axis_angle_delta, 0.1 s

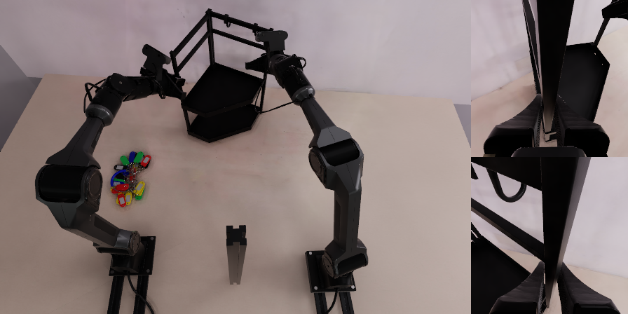R 577 -71 270, 81 20 -56, 23 -97 0, 14. L 458 191 274, 69 -47 -55, -56 -83 0, 12. Camera -162 -24 911, 50 3 -87, 8 -100 1

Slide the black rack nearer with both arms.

right position: -3.1 -0.7 2.2; rotation: 0.05 -0.23 -0.97 2.3; gripper: 0.0
left position: -2.1 -0.3 2.1; rotation: -0.33 -0.14 -0.94 2.6; gripper: 0.0
